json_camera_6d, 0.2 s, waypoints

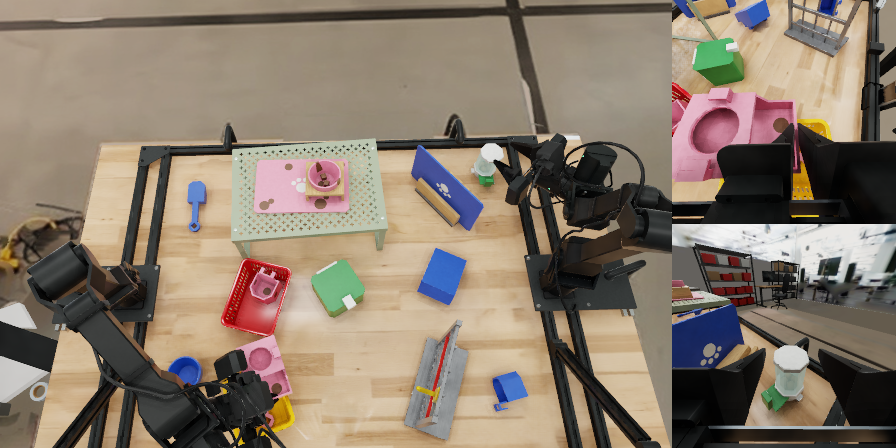R 382 -155 1067, -70 -52 48, 69 -66 29, 60. L -117 320 868, 60 9 79, 36 86 -37, 3. Camera 1020, -2 -43 -90
{"right": {"position": [0.382, -0.155, 1.067], "rotation": [-0.163, -0.537, -0.827, 0.691, -0.661, 0.293], "gripper": 0.060}, "left": {"position": [-0.117, 0.320, 0.868], "rotation": [0.713, -0.504, -0.487, 0.356, 0.859, -0.368], "gripper": 0.003}}

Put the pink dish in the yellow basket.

{"right": {"position": [0.382, -0.155, 1.067], "rotation": [-0.163, -0.538, -0.827, 0.692, -0.660, 0.293], "gripper": 0.061}, "left": {"position": [-0.133, 0.345, 0.864], "rotation": [0.662, -0.531, -0.529, 0.361, 0.844, -0.396], "gripper": 0.000}}
